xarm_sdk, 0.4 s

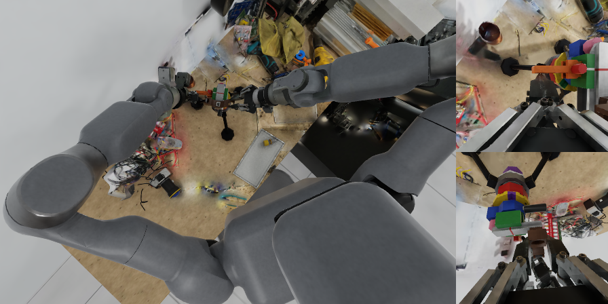R 419 -21 272, 35 60 -72, -87 50 -1, 24. L 518 75 212, 23 -42 -88, -53 -81 25, 0. Camera 172 95 1094, 11 -5 -99, -39 -92 0
right.set_servo_cartesian([418.7, -20.6, 271.9, -179.6, 43.5, -119.6])
right.set_gripper_position(230)
left.set_servo_cartesian([517.6, 74.5, 211.6, 164.3, -24.3, -26.8])
left.set_gripper_position(0)

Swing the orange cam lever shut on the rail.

right.set_servo_cartesian([418.6, -20.5, 271.9, -179.6, 43.5, -119.6])
right.set_gripper_position(0)
left.set_servo_cartesian([527.8, 71.0, 213.3, 164.6, -24.5, -26.7])
